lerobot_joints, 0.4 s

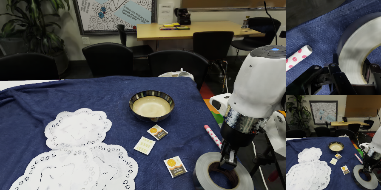R joints 5 14 -2 -160 5 175 4, 368 9 35, 1 -1 -100, 12 99 -1, 38. Camera 502 354 479, 27 -78 -56, -95 -32 -2
{"j1.pos": 4.6, "j2.pos": 14.3, "j3.pos": -2.0, "j4.pos": -160.2, "j5.pos": 4.7, "j6.pos": 175.2, "j7.pos": 3.6, "grip.pos": 43}

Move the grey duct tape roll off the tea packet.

{"j1.pos": 3.6, "j2.pos": 15.6, "j3.pos": -0.8, "j4.pos": -160.0, "j5.pos": 5.5, "j6.pos": 175.8, "j7.pos": 3.4, "grip.pos": 75}
